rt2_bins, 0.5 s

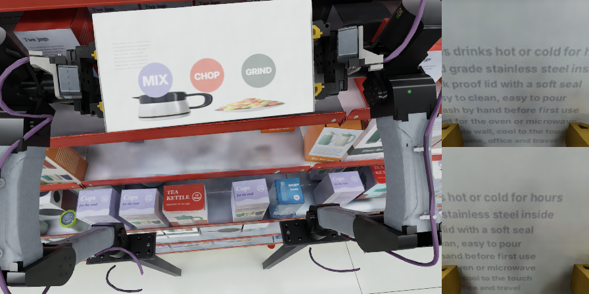R 172 -144 543, 0 100 0, 79 0 61, 68. L 172 127 531, -3 -100 0, -81 2 -59, 65. Camera -155 -6 840, 51 -3 -86, -8 -100 -2

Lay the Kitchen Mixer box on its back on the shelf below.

0 123 127 121 126 193 126 69 127 130 118 133 195 131 73
